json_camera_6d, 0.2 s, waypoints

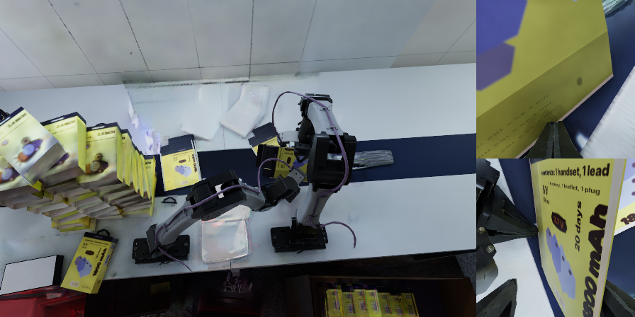R 238 -17 951, -2 63 78, 15 -77 62, 57. L 233 96 1023, 62 -26 74, 68 65 -34, 0. Camera 968, -1 -46 -89
{"right": {"position": [0.238, -0.017, 0.951], "rotation": [-0.988, -0.128, 0.082, 0.151, -0.768, 0.623], "gripper": 0.057}, "left": {"position": [0.233, 0.096, 1.023], "rotation": [0.395, -0.715, -0.577, 0.682, 0.649, -0.336], "gripper": 0.000}}

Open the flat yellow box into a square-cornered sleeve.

{"right": {"position": [0.236, -0.002, 0.937], "rotation": [-0.988, -0.127, 0.082, 0.151, -0.797, 0.584], "gripper": 0.034}, "left": {"position": [0.233, 0.096, 1.023], "rotation": [0.397, -0.718, -0.572, 0.688, 0.646, -0.332], "gripper": 0.000}}
